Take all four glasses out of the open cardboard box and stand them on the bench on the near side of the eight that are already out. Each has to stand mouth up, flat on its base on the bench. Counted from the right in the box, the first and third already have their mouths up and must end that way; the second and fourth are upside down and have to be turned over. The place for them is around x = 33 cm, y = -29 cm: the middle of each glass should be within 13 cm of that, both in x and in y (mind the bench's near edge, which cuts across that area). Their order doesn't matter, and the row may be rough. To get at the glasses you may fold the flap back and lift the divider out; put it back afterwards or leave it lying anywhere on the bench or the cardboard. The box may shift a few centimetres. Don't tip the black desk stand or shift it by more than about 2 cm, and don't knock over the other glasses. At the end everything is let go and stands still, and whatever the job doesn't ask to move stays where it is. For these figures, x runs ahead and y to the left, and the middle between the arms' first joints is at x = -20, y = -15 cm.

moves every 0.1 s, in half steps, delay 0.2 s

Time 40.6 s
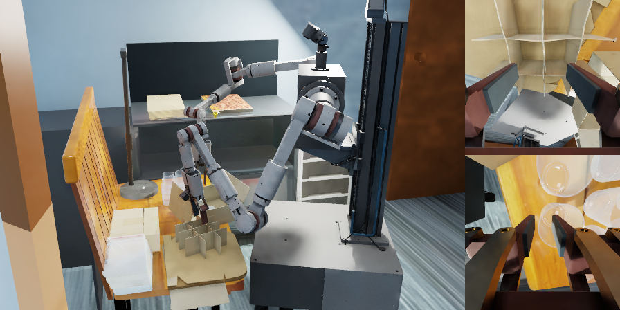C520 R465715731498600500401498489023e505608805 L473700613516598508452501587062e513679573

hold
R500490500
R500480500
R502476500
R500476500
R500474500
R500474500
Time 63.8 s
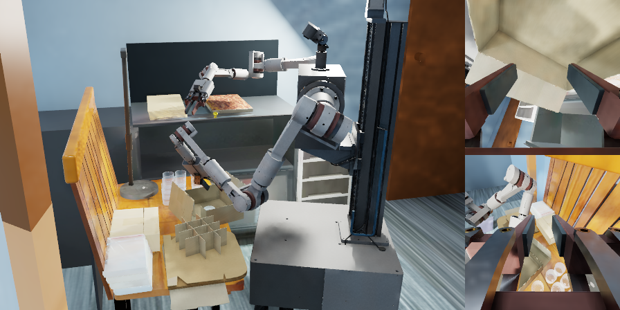C520 R456626710472543414405499530023e532607847 L484704680540585534416519550064e512678608

L488500457469488527500e512506516
L488492461473488526500e512504516
L489486467477488523500e510504515
L492482471481488521500e508502513
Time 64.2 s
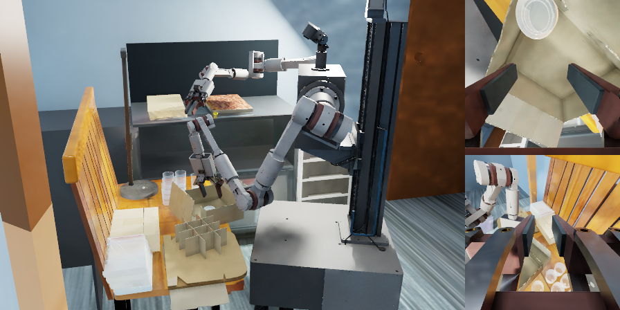C520 R456626710472543414405499530023e532607847 L481705671520597515409513540064e514679612

L495482477486488518500e507504509
L495484482490490516500e507504507
L498488488494494511500e505502505
L501494494497498505500e503502504
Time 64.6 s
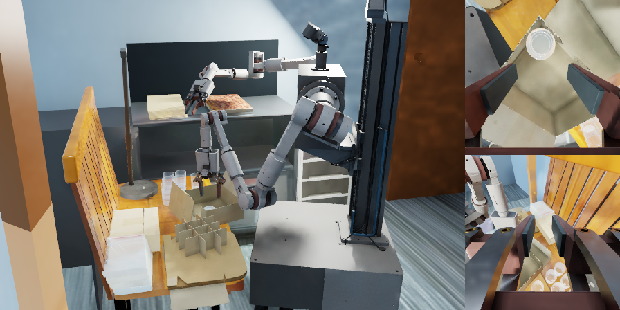C520 R456626710472543414405499530023e532607847 L479701664503600501404502529064e516680614

Le502500502
hold
hold
hold
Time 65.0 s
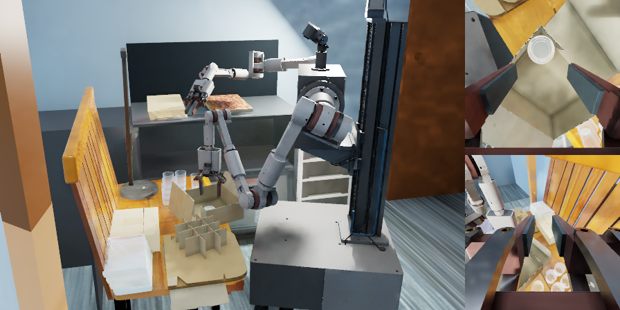C520 R456626710472543414405499530023e532607847 L479700663500600500404500528064e517680615

hold
L500510500
L500522498
L501526496500500500495
L501524496500500500495e493506467
L502524498500500500494e491504463
L499526494
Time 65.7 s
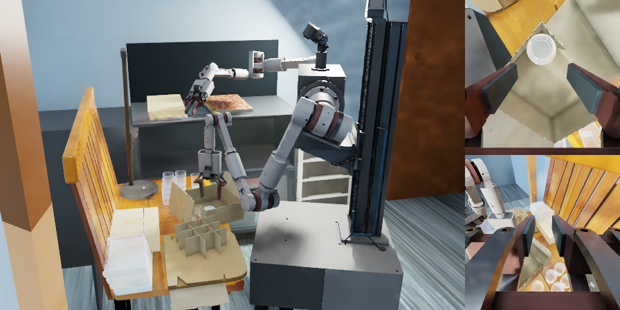C520 R456626710472543414405499530023e532607847 L480705664501600501404500528060e518682612

L501526496
L500524498
L500526500
L500526500e496502474
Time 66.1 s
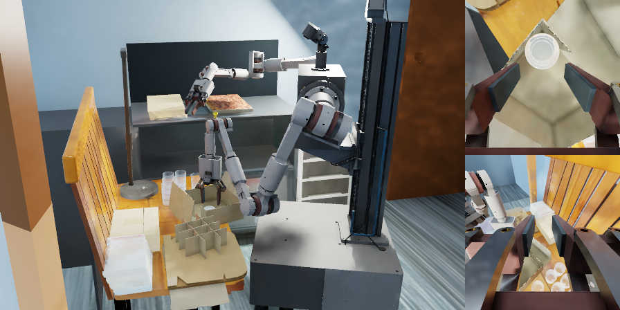C520 R456626710472543414405499530023e532607847 L479709663500600501404500528057e518683607

L499520496e492500473
L498512488
L498506488500500500493
L496502488500500500493
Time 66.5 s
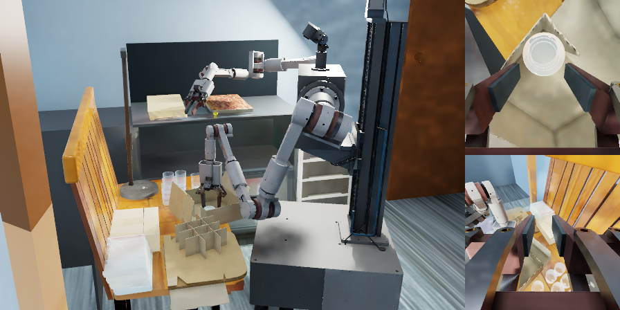C520 R456626710472543414405499530023e532607847 L480714662500600500404500528057e518684603

L496500488500498500493
L496500488
L497500492500500500460
L500500498500500500460
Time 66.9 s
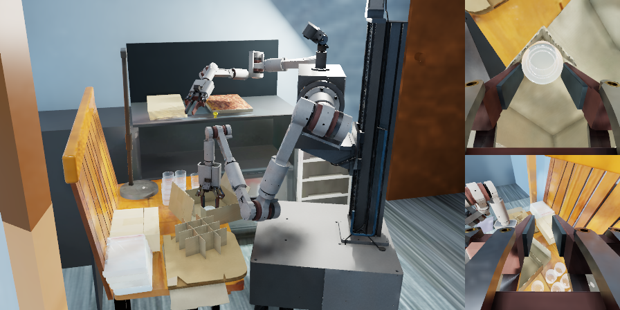C520 R456626710472543414405499530023e532607847 L479715660500600500404500527049e518684601

L500500500500500500460
L500500500500500500460
L500500500500500500460
L500488502
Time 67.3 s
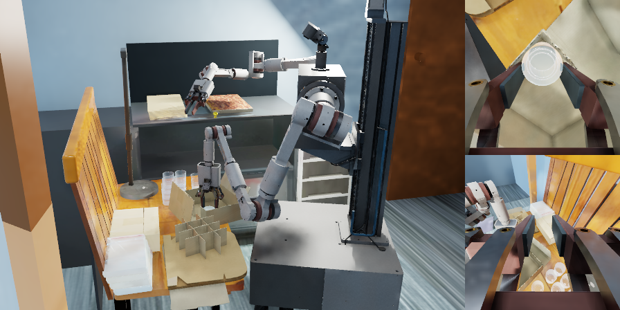C520 R456626710472543414405499530023e532607847 L478715660500600500404500527046e518684601

L501476504
L499474504e482488505
L501474504e482488505
L498472502
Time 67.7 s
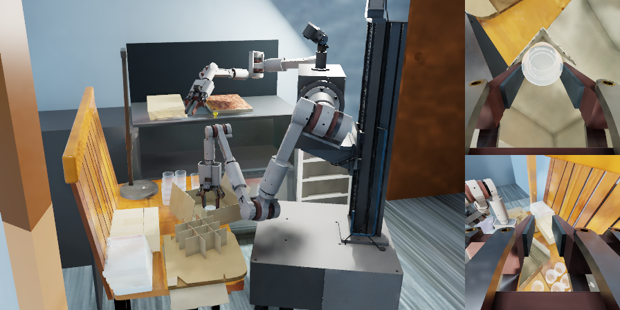C520 R456626710472543414405499530023e532607847 L479712660501600500404501527046e517683602

L501472506
L501472506
L501472506
L499472506
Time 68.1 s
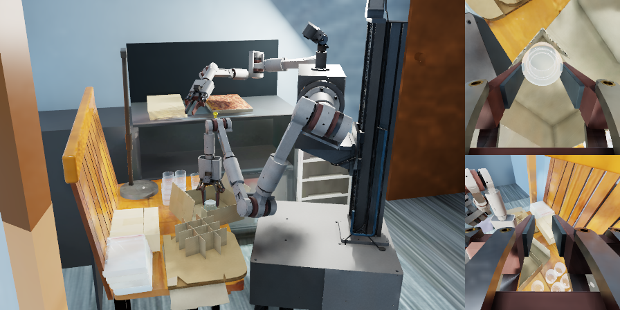C520 R456626710472543414405499530023e532607847 L480707660501600499404501528046e514681604

L501474506
L501474506
L501472506
L501472506
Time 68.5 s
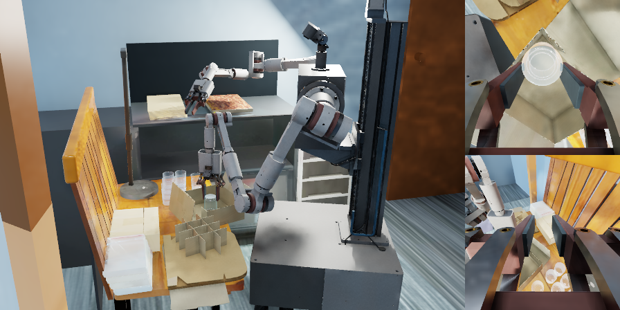C520 R456626710472543414405499530023e532607847 L480701661501600499404501528046e512679608

L501472506
L501472506
L499472506
L501472506
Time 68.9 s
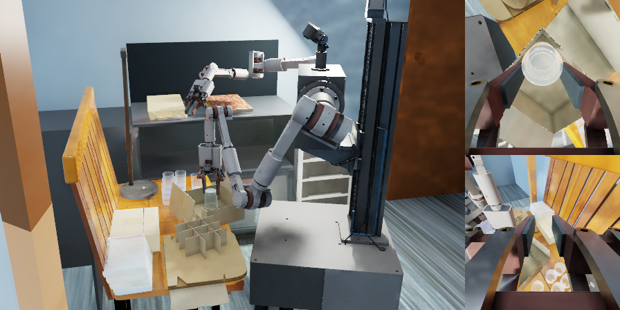C520 R456626710472543414405499530023e532607847 L480694662501600499404501528046e510676612

L501472506
L501474506
L501474504
L500484502
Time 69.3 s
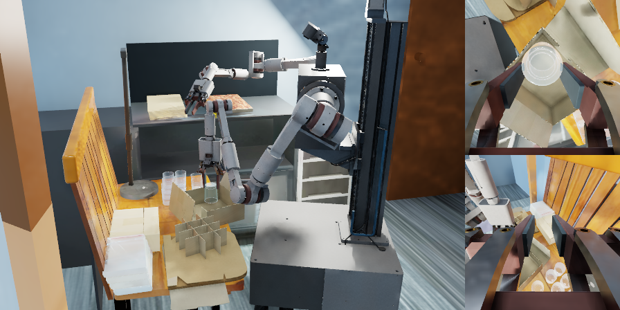C520 R456626710472543414405499530023e532607847 L480689663501600499404501528046e509674615

L500496502
hold
hold
L501502504502502498490e500500500
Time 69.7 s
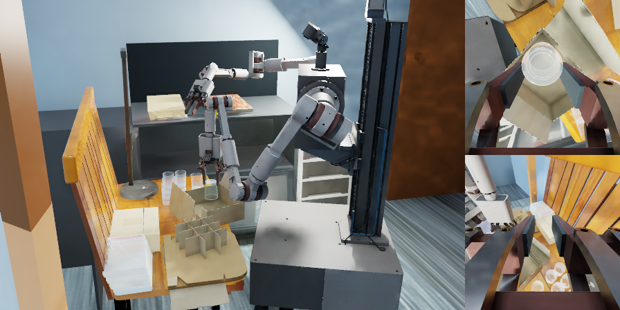C520 R456626710472543414405499530023e532607847 L480687663501600499404501528046e508673617

L502508512505506493490e498500498
L503514522510510486490e499500496
L504518530515512478490e499500496
L508518539522514471490e499500496
L511514549530516467490e499502494
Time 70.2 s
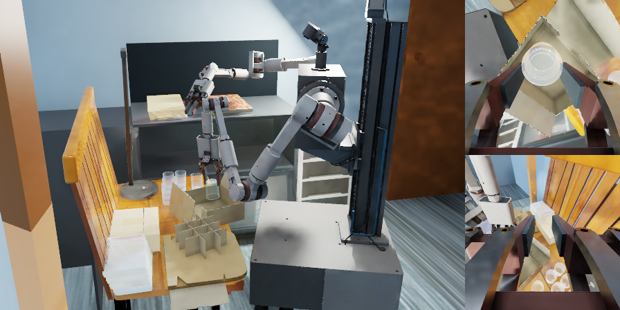C520 R456626710472543414405499530023e532607847 L481688667509599506406506533046e508673617

L512508557537514464490e501502492
L511494565547512463490e501502490
L508474570555508462490e501502492
L498454569561504461490e501502492
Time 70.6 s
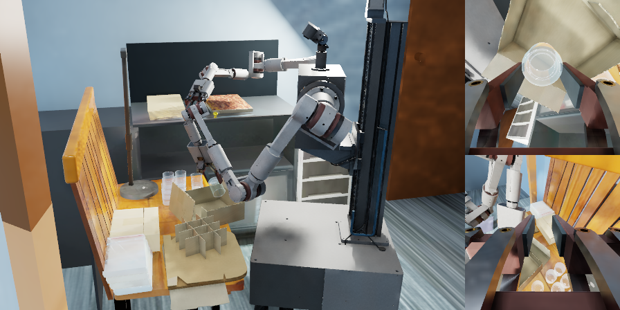C520 R456626710472543414405499530023e532607847 L484690680536589528414519548046e508673615

L483432565568498464490e501502494
L464410558572490465490e503502493
L445398542572484469490e503502493
L427390525573478471490e503502493
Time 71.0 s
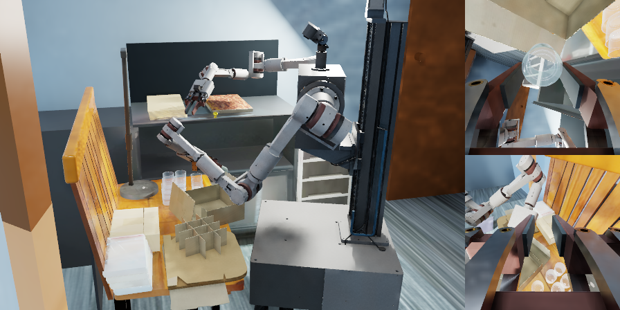C520 R456626710472543414405499530023e532607847 L483678695557552564421516559046e508674614

L410388505569474472490e501502496
L403394486563472477490e501500496
L401406470556470480490e502502498
L407424459546472483490e502500498
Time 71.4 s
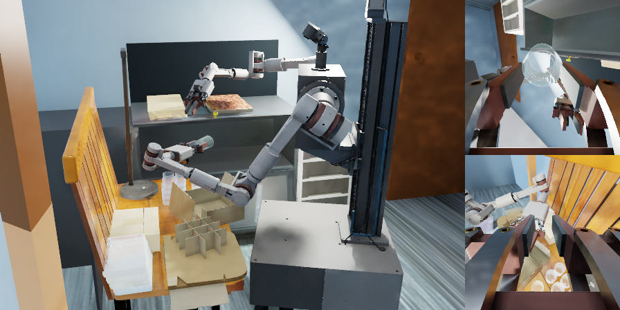C520 R456626710472543414405499530023e532607847 L466653700549497587413503549046e509674613

L419442457538476486490e502500498
L441460466527482490490e500500500
L467478479515490494490e500500500
L489494492506496497490e500500500
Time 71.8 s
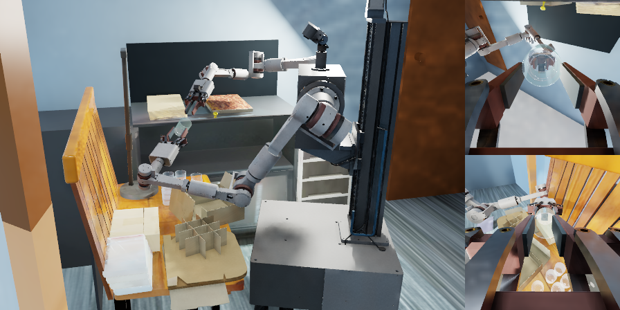C520 R456626710472543414405499530023e532607847 L447638692529463588405500531046e509674612

hold
hold
hold
hold
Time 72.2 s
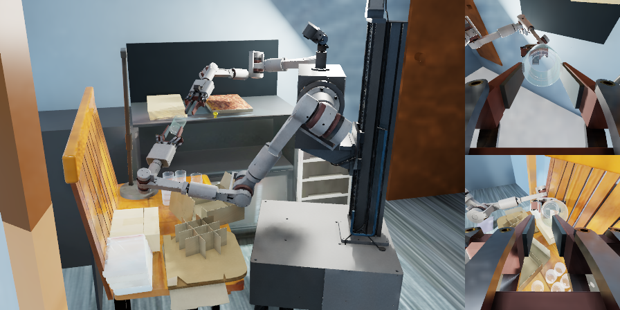C520 R456626710472543414405499530023e532607847 L444636690525458587404501528046e510674612

R497506490
R495510480
R497510476
R496512474 Le494504475
R494512475 Le493504469
R495512477 L504504501
